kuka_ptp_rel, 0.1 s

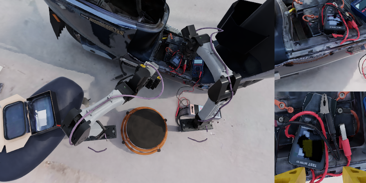R joints 13 107 102 -67 15 40, 416 -254 152, 34 -19 -92, -49 -87 0, 34. L joints -53 79 58 -8 -8 -4, 278 -16 200, 63 -61 -49, -69 -72 1, 90. Camera -84 137 953, 32 -8 -94, -9 -99 6

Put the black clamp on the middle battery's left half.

R: PTP_REL {A1 -0.09, A2 0.15, A3 -0.05, A4 0.07, A5 -0.15, A6 -0.08}
R: GRIP(34.2)
